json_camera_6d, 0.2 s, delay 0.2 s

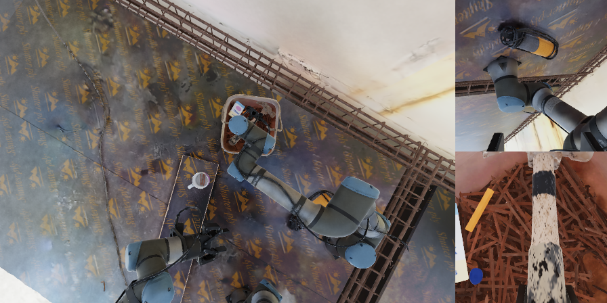R 102 -121 1180, 22 -6 97, 74 67 -12, 29. L -8 312 810, 83 4 55, 16 -97 -17, 64. Camera 1281, 0 -9 -100
{"right": {"position": [0.102, -0.121, 1.180], "rotation": [0.641, -0.742, -0.194, 0.735, 0.667, -0.122], "gripper": 0.029}, "left": {"position": [-0.008, 0.312, 0.810], "rotation": [-0.532, -0.226, 0.816, 0.159, -0.973, -0.166], "gripper": 0.064}}

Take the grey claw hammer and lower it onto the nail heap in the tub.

{"right": {"position": [0.100, -0.119, 1.196], "rotation": [0.627, -0.735, -0.260, 0.732, 0.669, -0.125], "gripper": 0.000}, "left": {"position": [-0.008, 0.312, 0.810], "rotation": [-0.532, -0.226, 0.816, 0.160, -0.973, -0.165], "gripper": 0.064}}
